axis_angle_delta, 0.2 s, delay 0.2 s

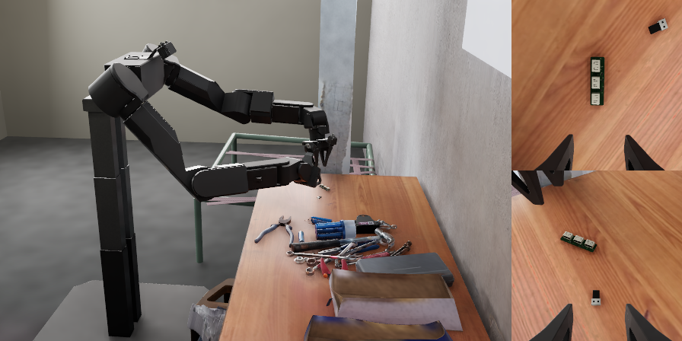R 572 104 83, 42 74 -52, 87 -49 0, 36. L 590 255 90, 14 -21 -97, -81 -58 1, 36. Camera 583 -1760 794, -11 93 -34, 99 11 0

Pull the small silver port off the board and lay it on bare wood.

right position: -0.3 0.0 -0.2; rotation: 0.49 0.87 -0.09 0.2; gripper: 3.6
left position: 0.1 -0.2 0.2; rotation: -0.44 -0.81 -0.40 0.4; gripper: 3.6
